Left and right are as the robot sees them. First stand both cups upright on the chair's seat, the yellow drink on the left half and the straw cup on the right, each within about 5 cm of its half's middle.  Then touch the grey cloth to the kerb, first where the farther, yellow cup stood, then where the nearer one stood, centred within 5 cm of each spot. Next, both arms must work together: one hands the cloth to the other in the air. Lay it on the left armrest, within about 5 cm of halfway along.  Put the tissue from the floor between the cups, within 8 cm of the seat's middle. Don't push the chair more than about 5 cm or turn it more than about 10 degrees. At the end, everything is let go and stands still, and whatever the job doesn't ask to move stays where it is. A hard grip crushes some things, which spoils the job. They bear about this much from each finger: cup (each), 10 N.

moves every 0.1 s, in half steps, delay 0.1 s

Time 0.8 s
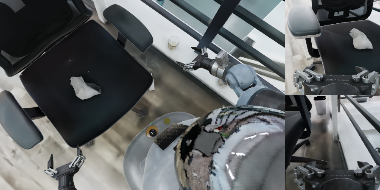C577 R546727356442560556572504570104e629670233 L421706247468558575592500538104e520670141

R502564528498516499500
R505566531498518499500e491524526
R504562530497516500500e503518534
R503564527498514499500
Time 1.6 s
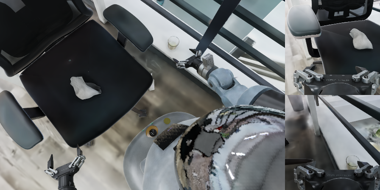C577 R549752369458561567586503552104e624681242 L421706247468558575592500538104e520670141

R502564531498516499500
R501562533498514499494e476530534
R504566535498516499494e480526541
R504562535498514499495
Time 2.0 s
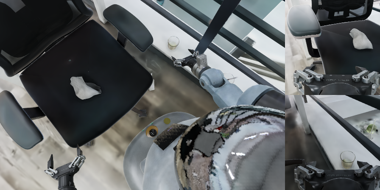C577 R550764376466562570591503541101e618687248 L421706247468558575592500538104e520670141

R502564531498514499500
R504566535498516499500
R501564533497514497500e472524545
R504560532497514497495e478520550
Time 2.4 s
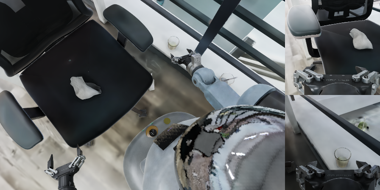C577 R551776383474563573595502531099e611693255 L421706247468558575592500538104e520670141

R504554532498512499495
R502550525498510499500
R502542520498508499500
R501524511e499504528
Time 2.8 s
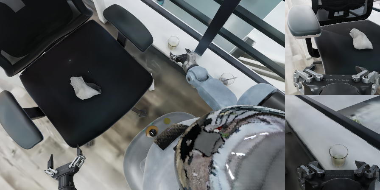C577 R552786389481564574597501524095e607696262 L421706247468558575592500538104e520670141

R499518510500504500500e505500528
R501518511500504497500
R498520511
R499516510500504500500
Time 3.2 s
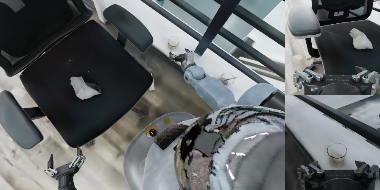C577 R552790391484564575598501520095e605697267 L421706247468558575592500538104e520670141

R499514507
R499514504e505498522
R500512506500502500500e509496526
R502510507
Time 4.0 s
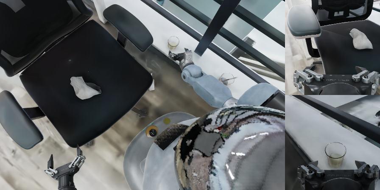C577 R552794394487564575598500517094e604698272 L421706247468558575592500538104e520670141

R500502497
hold
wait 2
R497520521
R494540544
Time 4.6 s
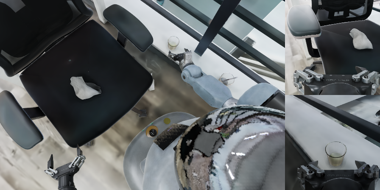C577 R552795394487565575598500517094e603698273 L421706247468558575592500538104e520670141

R495542551
R500542550501502498495
R501542545501500498495
R497536540500500500495
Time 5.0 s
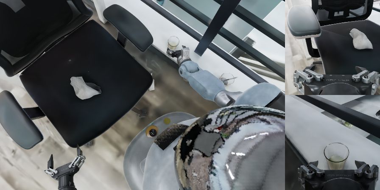C577 R550803405486564575599501517091e595700283 L421706247468558575592500538104e520670141

R500530531498500499495
R502518520
R501514517501500498495
R501514517501500498495e490494531
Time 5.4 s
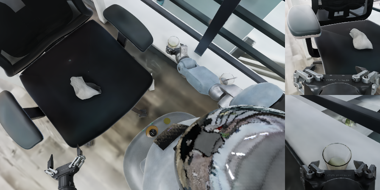C577 R550808409487565575599501517087e589700290 L421706247468558575592500538104e520670141

R498514517500500500495e490494531
R500510516501500498495
R502508513
R499508510
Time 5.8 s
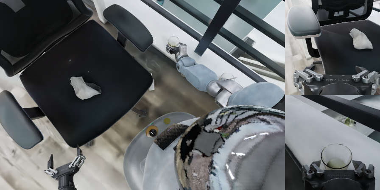C577 R549810412487564575599501516081e587699295 L421706247468558575592500538104e520670141

R498508509
R497508510
R496506507
R499504504500498500495
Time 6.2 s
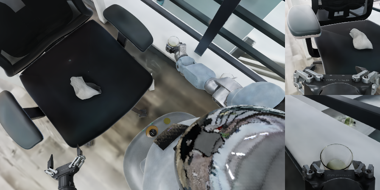C577 R549812413487564575599501516081e584699297 L421706247468558575592500538104e520670141

R499502502500498500495
R502498501500500500495
R502496504500500500495
R502498504500500500495
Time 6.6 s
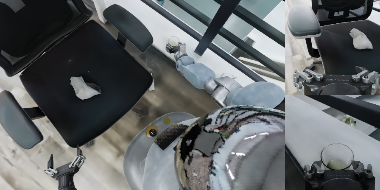C577 R549812413487565575599501517076e584699297 L421706247468558575592500538104e520670141

R503500503500500500495
R502498501500500500495
R500498503500500500495
R502500501500500500495
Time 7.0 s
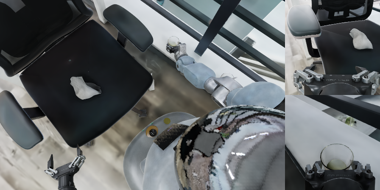C577 R549812414487565575599501517071e584699298 L421706247468558575592500538104e520670141

R500500500500500500495
R500498500500500500495
R500498500500500500508
hold
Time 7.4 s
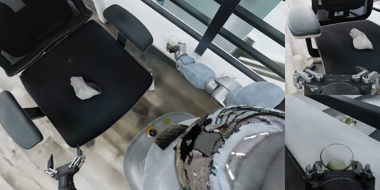C577 R549812414487565575599501517070e584699297 L421706247468558575592500538104e520670141

hold
hold
R500482500
R500462500
R493424505
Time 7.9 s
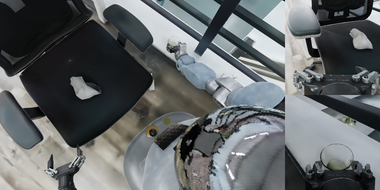C577 R550809413487566574599500517070e588699295 L421706247468558575592500538104e520670141

R486400504
R471378509503496503500
R464374508503496503500
R457372510505496504500
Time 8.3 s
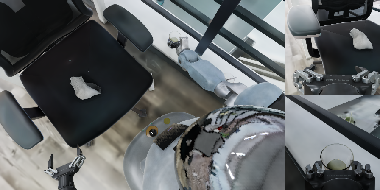C577 R547789414487566574598499517070e598698289 L421706247468558575592500538104e520670141

R454374508503496503500
R457376508
R455374509503496503500
R457376508503494503500
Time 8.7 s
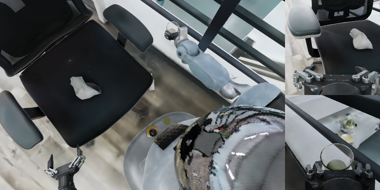C577 R540766415486566574598499519070e602697287 L421706247468558575592500538104e520670141

R457376508503494503500
R456378505
R454376505503496503500
R449378504502494504500e502490538
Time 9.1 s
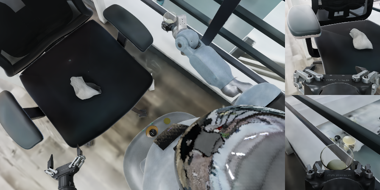C577 R534746415484566574598499522070e603696290 L421706247468558575592500538104e520670141

R449378501502494504500e533464575
R448378500503492500500
R443382496503492500500
R438384492503490500500
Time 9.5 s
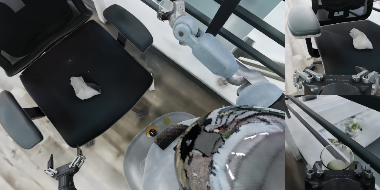C577 R524720415481566573597501525070e607689305 L421706247468558575592500538104e520670141

R440384490503490500500e514438594
R437386488504490501500
R434390488503490503500
R428398480502488501500e481440584
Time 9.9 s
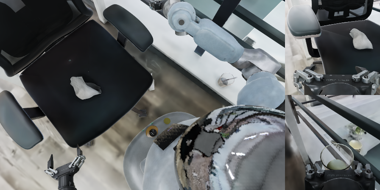C577 R514701413477565572595501530070e608679320 L421706247468558575592500538104e520670141

R429394481503488500500e475434584
R424400475503486500500
R420404471502486501500
R419418465502486501500e451454558
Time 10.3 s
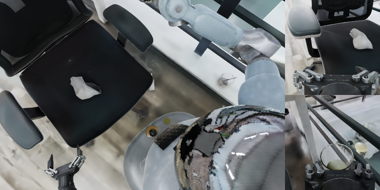C577 R500682409471565570593500538070e602669334 L421706247468558575592500538104e520670141

R421426464502486501500e451454551
R429446466502486501500
R434456467502488501500
R441468465500488500500e472452536
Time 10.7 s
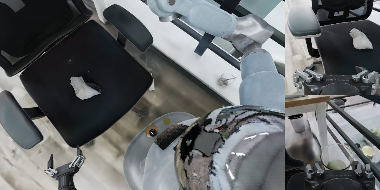C577 R484669401464565567588501547070e591660344 L421706247468558575592500538104e520670141

R442472463500488500500e476450534
R445478463501488498500
R440484459500488500500
R440492454500486500500
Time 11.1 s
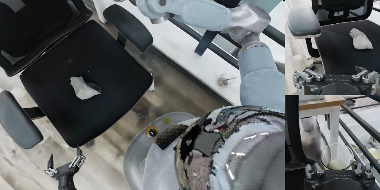C577 R474664394459565564585500553070e586654349 L421706247468558575592500538104e520670141

R441496452500486500500e473474516
R442500451500484500500e476468516
R445500453500486500500
R446508449500486500500
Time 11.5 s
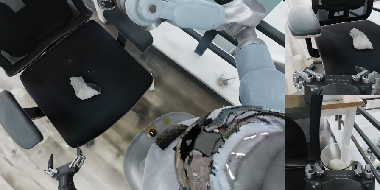C577 R463663385453565560579500562070e580650351 L421706247468558575592500538104e520670141

R443512446500484500500e471480509
R446514446500484500500e475470513
R449512449500486500500
R448516447500486500500
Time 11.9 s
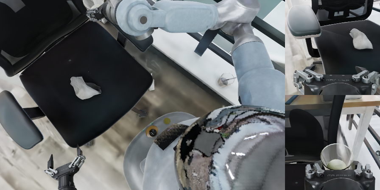C577 R451666373446565554571501570070e574647353 L421706247468558575592500538104e520670141

R449518446500484500500
R451522447500484500500e474474509
R452526446498486499500e474466512
R454522450501486498500
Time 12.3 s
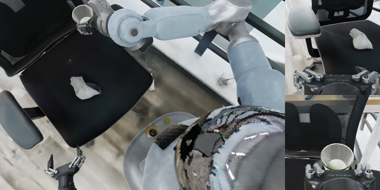C577 R442669364441564548564501577070e569647353 L421706247468558575592500538104e520670141

R452524446501484498500
R455528448500486500500e469482502
R455530445498486499500e469474505
R455526448501486498500
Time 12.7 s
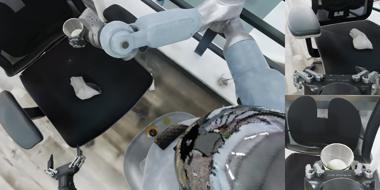C577 R433674353436565542556501583070e563644354 L421706247468558575592500538104e520670141

R453526447500486500500
R456530447500486500500e464486498
R456532447500486500500e464480498
R455526451501486498500
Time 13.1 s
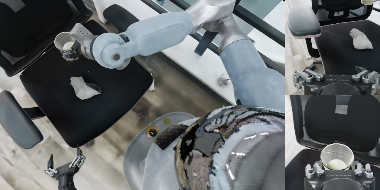C577 R423679342432565535547501588070e556642353 L421706247468558575592500538104e520670141

R456530449501484498500
R458532448500484500500
R461536448500486500500e466490494
R461538448500484500500e464486493
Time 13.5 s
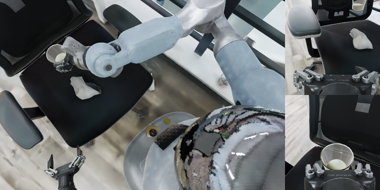C577 R415685332429564528537501593070e549642352 L421706247468558575592500538104e520670141

R461534451501482498500
R464536453501484498500
R464540450501484498500
R468548449500482500500
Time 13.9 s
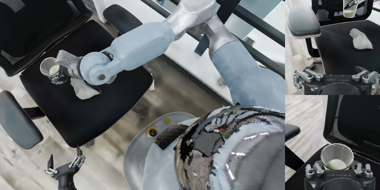C577 R407691321426564519525501597070e542640350 L421706247468558575592500538104e520670141

R469548450500482500500e469492490
R474552454500482497500e471490491
R474550454501482498500
R480552459501482498500
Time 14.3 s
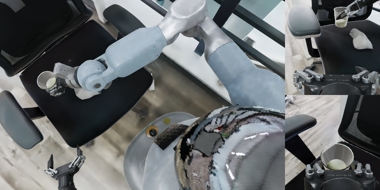C577 R401701310424564509512501599070e537641348 L421706247468558575592500538104e520670141

R486560461500482500500
R489558472500486500500
R495556478500490497500
R496544480500492500500
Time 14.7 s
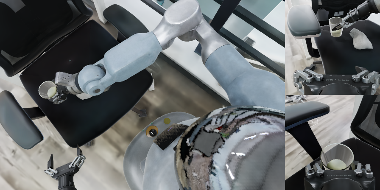C577 R398713303424565499500501600070e534644345 L421706247468558575592500538104e520670141

R496524489
R500524497
R498520496
R501526496
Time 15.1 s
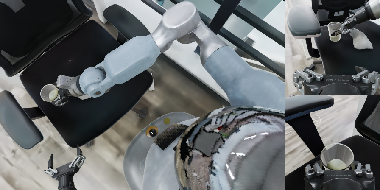C577 R398717302424564498498501600070e533646344 L421706247468558575592500538104e520670141

R498520496
R498516496
R498514496
R498514496
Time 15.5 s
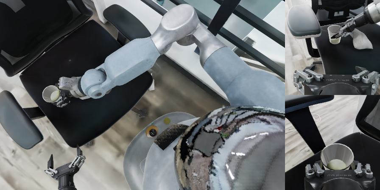C577 R398721302424565498498501600070e533647343 L421706247468558575592500538104e520670141

R498514496
R500514497500498500500
R500508497
hold
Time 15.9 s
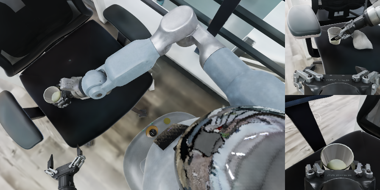C577 R398723301424565498497501600070e533648343 L421706247468558575592500538104e520670141

hold
hold
R498500499500500500529
R498500499500500500529
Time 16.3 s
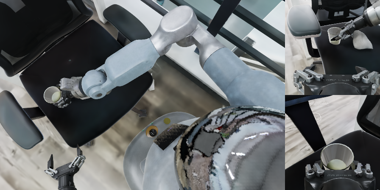C577 R397723301424565498497501600073e532648343 L421706247468558575592500538104e520670141

R500500500500500500522
R500500500500500500507
hold
hold
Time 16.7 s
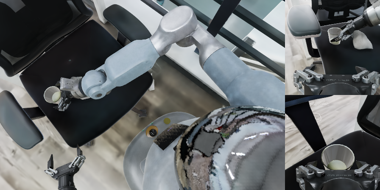C577 R397723301424565498497501600098e533648343 L421706247468558575592500538104e520670141

hold
R520482501
R538462501
R530468499
R509484492
R501498496
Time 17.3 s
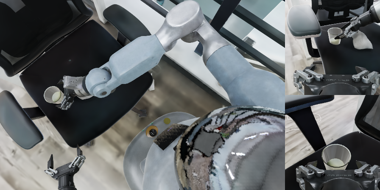C577 R402718301424564498497500600098e537646346 L421706247468558575592500538104e520670141

R502500501
R533470502
R564440502
R571434500498504496500
